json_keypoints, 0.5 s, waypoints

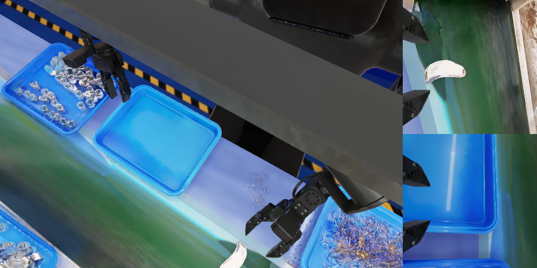R 144 -477 102, 35 26 -90, -1 -96 -28, 53. L 354 122 65, 60 -21 -77, -34 -94 0, 72. Camera 452 -5 867, -37 -19 -91, -45 89 0
{"right": {"points": [102.5, -508.3, 210.5, 144.6, -442.0, 112.7, 143.9, -511.6, 92.2]}, "left": {"points": [281.9, 147.6, 157.5, 338.2, 78.7, 64.7, 369.4, 165.5, 65.0]}}

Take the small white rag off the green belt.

{"right": {"points": [78.4, -533.3, 193.3, 110.4, -470.3, 91.7, 105.8, -527.1, 72.8]}, "left": {"points": [307.1, 131.5, 140.2, 357.1, 65.7, 42.3, 387.8, 150.2, 42.4]}}
